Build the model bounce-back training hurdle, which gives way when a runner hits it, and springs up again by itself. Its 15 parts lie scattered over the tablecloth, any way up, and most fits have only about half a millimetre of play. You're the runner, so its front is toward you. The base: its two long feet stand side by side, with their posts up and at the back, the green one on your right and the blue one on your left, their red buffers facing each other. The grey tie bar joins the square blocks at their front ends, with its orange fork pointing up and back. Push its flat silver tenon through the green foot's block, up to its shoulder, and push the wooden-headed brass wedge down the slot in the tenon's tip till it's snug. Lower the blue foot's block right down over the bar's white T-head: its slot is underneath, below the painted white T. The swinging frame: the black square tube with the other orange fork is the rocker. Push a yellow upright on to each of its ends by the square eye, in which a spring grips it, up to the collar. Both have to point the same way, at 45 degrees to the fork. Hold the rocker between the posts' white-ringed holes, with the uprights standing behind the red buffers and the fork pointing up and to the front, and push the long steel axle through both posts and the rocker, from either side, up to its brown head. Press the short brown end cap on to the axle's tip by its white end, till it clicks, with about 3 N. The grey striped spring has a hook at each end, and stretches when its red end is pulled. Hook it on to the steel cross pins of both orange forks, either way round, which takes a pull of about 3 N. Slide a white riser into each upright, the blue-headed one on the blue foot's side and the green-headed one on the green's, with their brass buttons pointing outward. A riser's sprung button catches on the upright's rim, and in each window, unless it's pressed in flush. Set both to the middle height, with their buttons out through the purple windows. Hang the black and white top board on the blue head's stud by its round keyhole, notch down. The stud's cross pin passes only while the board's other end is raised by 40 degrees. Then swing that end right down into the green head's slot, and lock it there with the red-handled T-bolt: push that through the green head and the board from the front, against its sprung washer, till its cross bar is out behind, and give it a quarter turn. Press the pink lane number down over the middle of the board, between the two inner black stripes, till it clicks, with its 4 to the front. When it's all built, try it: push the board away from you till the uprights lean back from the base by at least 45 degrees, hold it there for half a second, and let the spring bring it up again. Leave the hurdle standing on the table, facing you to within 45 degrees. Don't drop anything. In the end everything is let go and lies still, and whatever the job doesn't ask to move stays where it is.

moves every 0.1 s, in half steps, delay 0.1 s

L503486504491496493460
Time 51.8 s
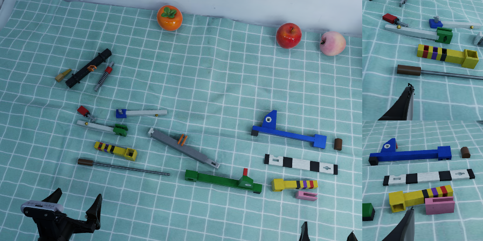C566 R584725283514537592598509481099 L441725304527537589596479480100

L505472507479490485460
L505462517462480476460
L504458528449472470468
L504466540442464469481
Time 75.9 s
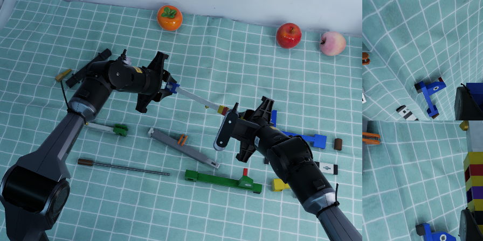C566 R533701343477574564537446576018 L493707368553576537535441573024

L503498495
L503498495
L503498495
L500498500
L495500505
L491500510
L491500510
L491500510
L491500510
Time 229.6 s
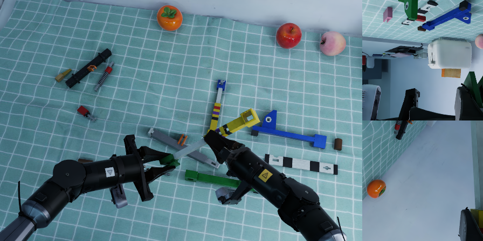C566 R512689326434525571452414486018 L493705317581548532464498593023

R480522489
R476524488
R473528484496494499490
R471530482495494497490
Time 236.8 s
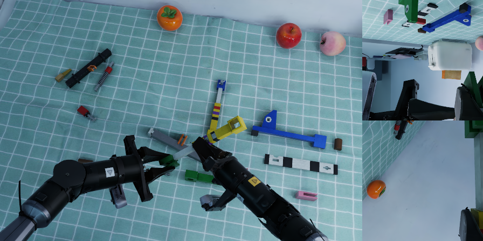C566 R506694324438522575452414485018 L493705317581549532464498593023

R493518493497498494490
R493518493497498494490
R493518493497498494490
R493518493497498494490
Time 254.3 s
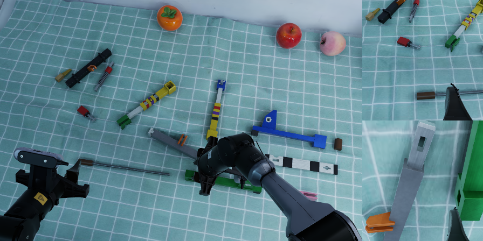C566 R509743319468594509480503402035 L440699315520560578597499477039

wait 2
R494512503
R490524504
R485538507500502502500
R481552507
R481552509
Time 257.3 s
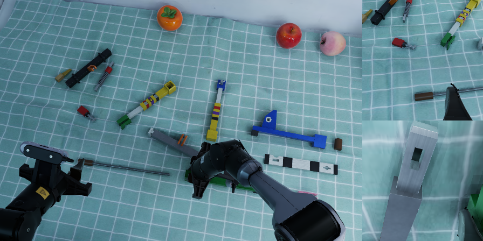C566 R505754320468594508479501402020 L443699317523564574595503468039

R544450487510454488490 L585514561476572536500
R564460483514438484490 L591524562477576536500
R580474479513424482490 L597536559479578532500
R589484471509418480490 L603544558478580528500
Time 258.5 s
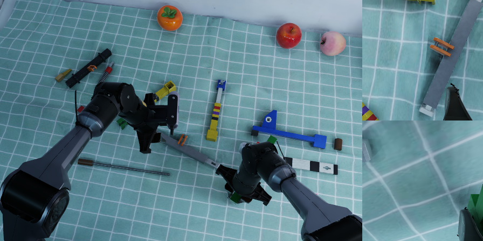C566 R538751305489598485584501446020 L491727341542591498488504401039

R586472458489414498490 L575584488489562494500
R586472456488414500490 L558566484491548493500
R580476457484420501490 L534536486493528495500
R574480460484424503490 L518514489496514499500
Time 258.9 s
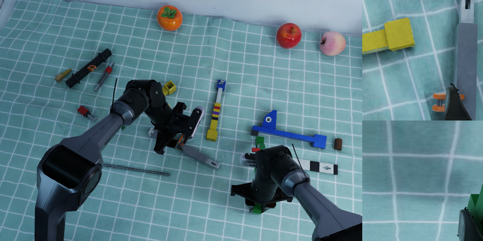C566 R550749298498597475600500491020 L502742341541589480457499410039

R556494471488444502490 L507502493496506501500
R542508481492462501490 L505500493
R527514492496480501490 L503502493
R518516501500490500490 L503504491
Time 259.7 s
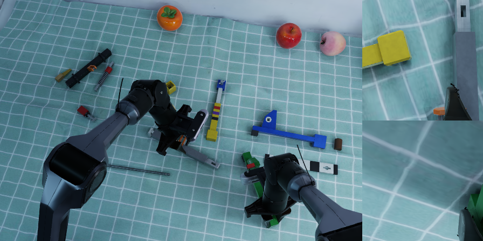C566 R558754292505594467597503525020 L503743340540588476453498412039

R509490507
R510490509
R507490507
R505492505
R503492504
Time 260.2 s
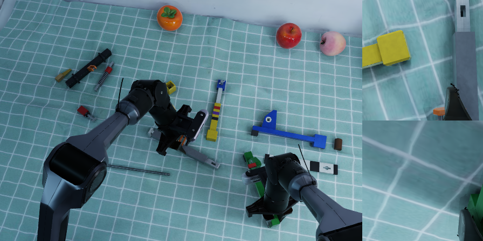C566 R559754293506594467597503525020 L503743339540588476453498412039

R501494504
R500494502
hold
hold
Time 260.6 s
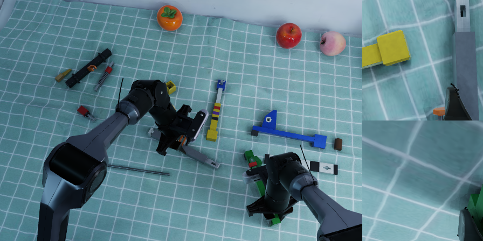C566 R559753293506594468597502525020 L503743339540588476453498412039

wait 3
R498508498
R495516497
R495514497
R496514499
R495514497
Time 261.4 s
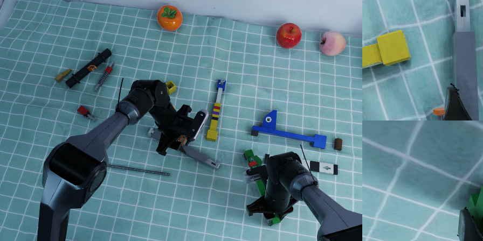C566 R559753293506595468597503525020 L503743339540588476453498412039

R495512495
R497512494498500500517
R497512494498500500517
R497510496500500500514
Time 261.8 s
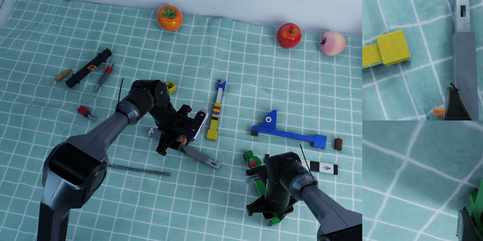C566 R559753294506595469597502525028 L503743339540588476453498412039

R499508492
R499508492
R499504492
R499502496
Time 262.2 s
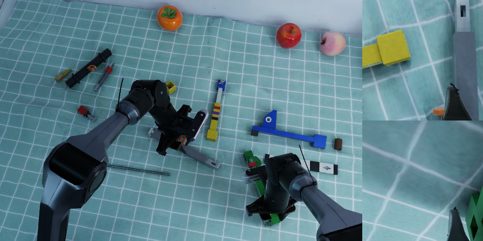C566 R559754293506595469597502525035 L503743339540588476453498412039

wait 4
L508512497
L515524493
L523536492
L527546490502498498500
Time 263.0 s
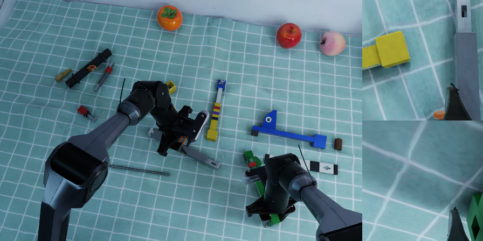C566 R559754293506595469597502525035 L504744339540588476452498412039

L525544490
L523542490
L519532493
L515524495
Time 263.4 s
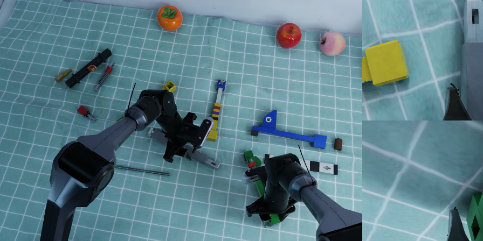C566 R559754293506595469597502525035 L508751338540588476454497411039

L510514496
L506508497
L504504497
L504504497
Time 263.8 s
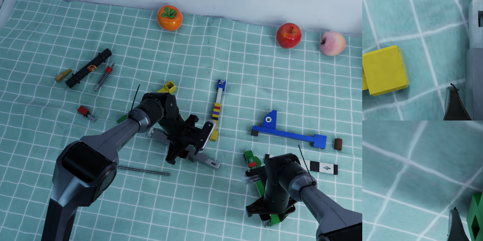C566 R559754293506595469597502525035 L509753337541588477454498411039

L504504497
L504504497
L502502498500502498461
L502500500500502498461
L500500500500500500476
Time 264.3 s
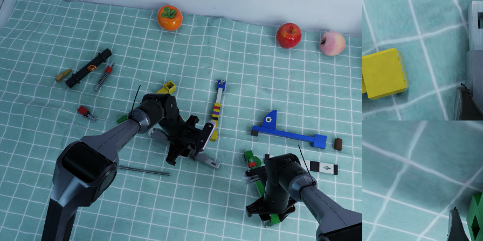C566 R559754293506595469597502525035 L509753337541588477453498411022

L500500500500500500481
L500500500500500500481
L500500500500500500481
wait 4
R499486504
R498472511502500500500
R493452521506500501500
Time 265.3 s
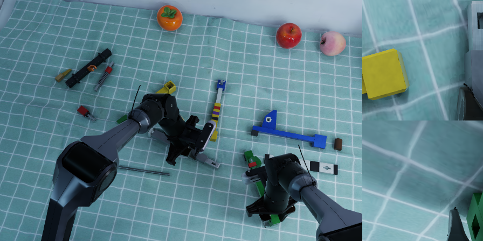C566 R559754293506595468597502525035 L509753337541588477453498412020

R489436534511500502500
R478430562523502506500
R469430584532502509500
R461426612544502509500
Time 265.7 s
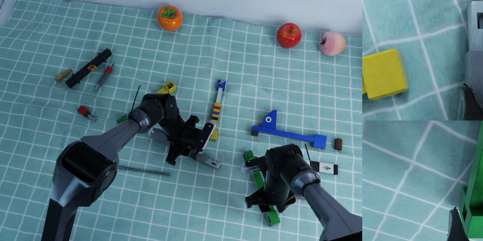C566 R557746299504597474597502525035 L509753337541588477453498412020

R458422626548500510500
R459412632552498510500
R462404638554494509500
R468412629548492506500
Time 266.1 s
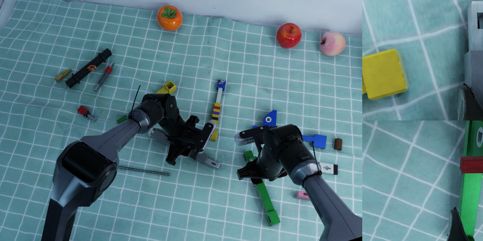C566 R550734318499600497597502525035 L509753337541588477453498412020

R473422620543490503500
R484480590520494501500
R492532566504496499500
R502582538488500498500
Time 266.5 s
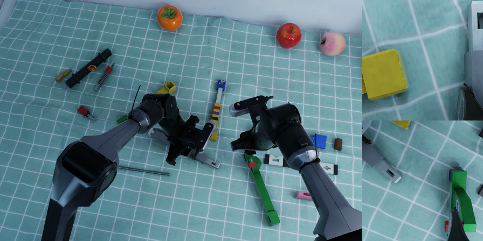C566 R545726335496599514596500528035 L509753337541588477453498412020

R507606521480502499500
R508592515482504501500
R508570511486504502500
R504534513 L500484500
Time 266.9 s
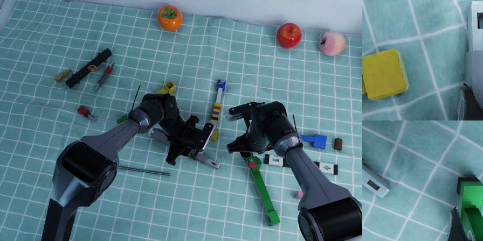C566 R547744335499600499596501526035 L509753337541588477453498412020

R501506516 L498468500
R501492518507500503500 L489448492504504501490
R499488520509500503500 L480428487509506505490
R501490518509500503500 L482434466512494510490
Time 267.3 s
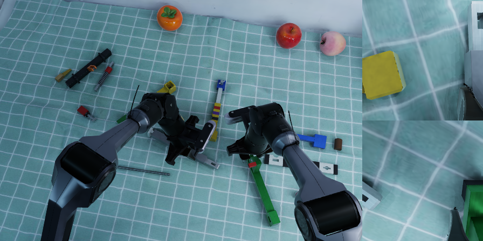C566 R547747335499600496597502525035 L508750336541588476452498412020

R501490518509500503500 L489454445511482518490
R501492516506500501500 L506476424509466521490
R502492510 L519488420511456518490
R501494506 L527488419514450512490
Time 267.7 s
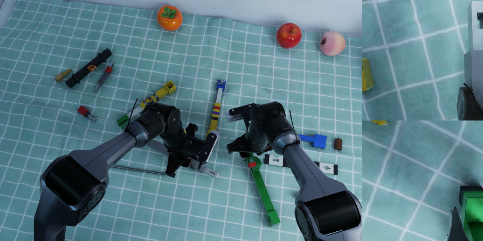C566 R547747337498600498597502525035 L508744325533593483461497408020

L528486421515446506490
L527482419515448495490
L527478419515450490490
L527476415511454480490
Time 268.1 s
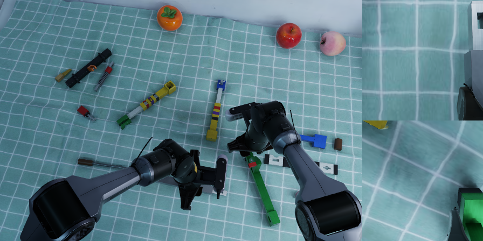C566 R547746337498600499597502525035 L512744309531595498487502401020

L526472411508456474490
L525474407501458469490
L525474405494462464490
L532488424491466469490
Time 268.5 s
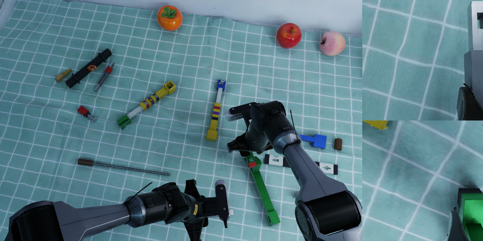C566 R547746337498600499597502525035 L515743292539592508510504401020

L539500443488472474490
L551512476491480481490
L559524499496488488490
L563530516501494494490
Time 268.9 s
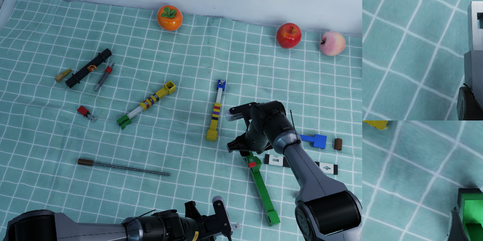C566 R547746337498600499597502525035 L520745283547588509525497403020

L573526523503496493490
L577510524502500489490
L581500523502502488490
L566494520502502489490
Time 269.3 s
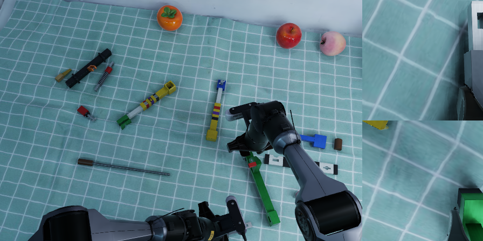C566 R547746337498600499597502525035 L529751285547588509527496404020

L554494520503500491490
L533492515503500493490
L522488513503500493490
L514488512501498494490
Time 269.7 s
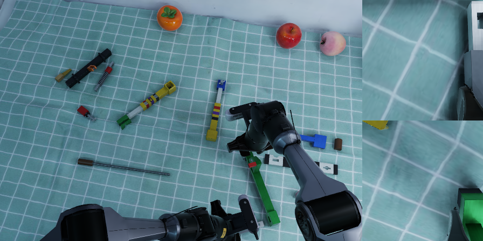C566 R547746337498600499597502525035 L535753286549587509525495403020

L514488510501498494490
L514488512501498494490
L512488512503498495490
L510488511
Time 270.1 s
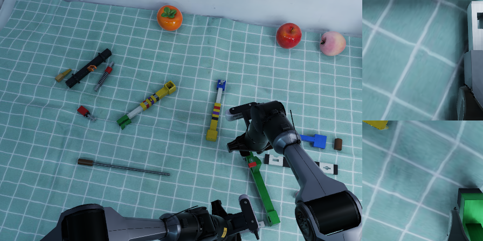C566 R547746337498600499597502525035 L536752286549587508525495403020

L507490507
L505494505
L503496504
hold
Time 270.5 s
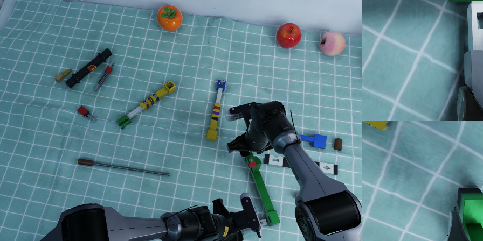C566 R547746337498600499597502525035 L537752287550586509526495404020

hold
hold
hold
R500514500500498502500
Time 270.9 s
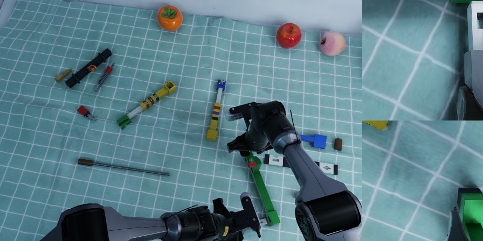C566 R547746337498600499597502525035 L537751287550586510526496404020

R500528500
R500540500
R502550498
R501550494
R501544494
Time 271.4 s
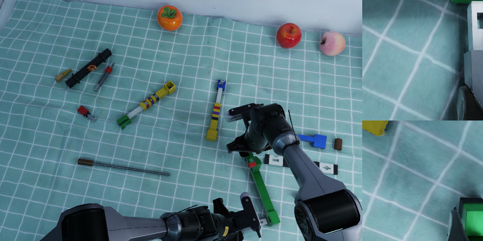C566 R547750338497600501596502526035 L537751287550586510526496404020

R501532494
R501522494
R501518492
R503518491
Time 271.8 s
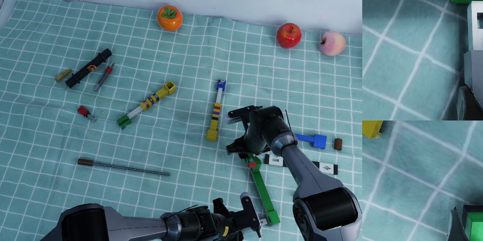C566 R547752338497600501596502526035 L537751287550586510526496404020

R503518491
R501516492
R501514494498500500464
R501508496498500500464
R500504498500500500479
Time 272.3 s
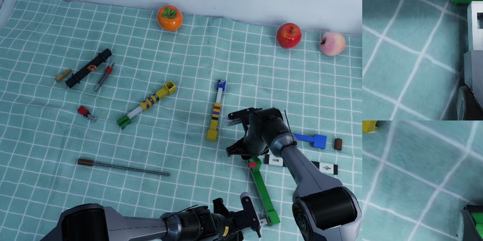C566 R547754338497600500596503526020 L537751287550586510526496404020

R502504500500500500481
R502504500500500500481
R500502500500500500481
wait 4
L504498501
L511496504
L513496506
L505502503
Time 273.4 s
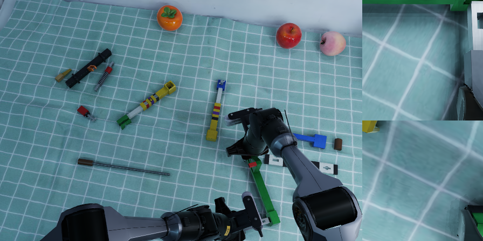C566 R547754338497600500596503526020 L539750287552585510526496403020

L496510503
L496510501
L496510501
L496510501
L496510501
L496508501
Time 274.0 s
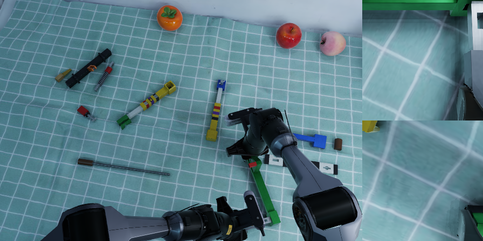C566 R547754338497600500596503527020 L539750287551585510526496404020

L498506500
L498504500
hold
hold
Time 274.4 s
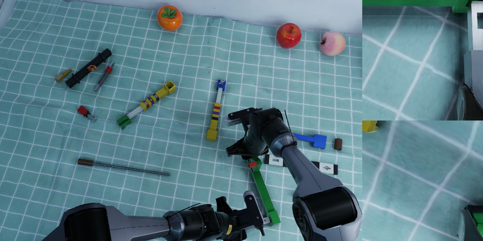C566 R547754338497600500596503526020 L539751288551586510526496404020

hold
L504500499
L506500501
L506500501
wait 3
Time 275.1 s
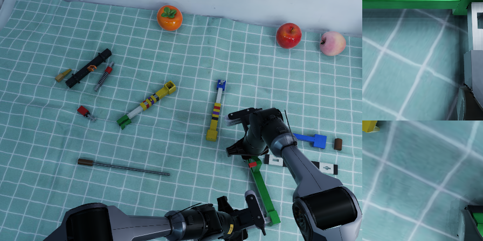C566 R547754338497600500596503526020 L540751288550586510526496404020

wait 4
L504498501
L507498503
L505498503
L502498502
hold
